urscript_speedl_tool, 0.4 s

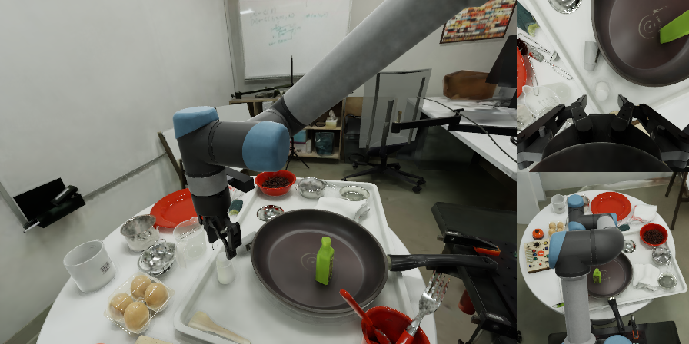R -114 364 378, 0 100 0, 69 0 -72, 64. Camera 473, -4 44 90, 100 8 0

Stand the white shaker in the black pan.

speedl(in_tool([0.001, 0.001, -0.001, 0.00, 0.00, 0.00]), a=5)
rq_move(64)
